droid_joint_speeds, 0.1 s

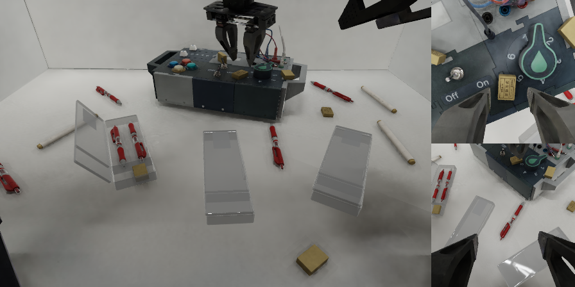R joints 30 -53 63 3 33 2, 212 -163 255, 60 41 -69, 49 -87 -9, 68. L joints -36 41 -29 -1 65 8, 465 -48 136, 15 -15 -98, -69 -72 0, 39. Camera -104 13 312, 81 0 -59, -1 -100 0

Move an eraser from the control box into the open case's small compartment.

[0.00, 0.00, 0.00, 0.00, 0.00, 0.00, 0.00, 0.01, 0.05, 0.10, -0.02, -0.13, 0.03, 0.44]
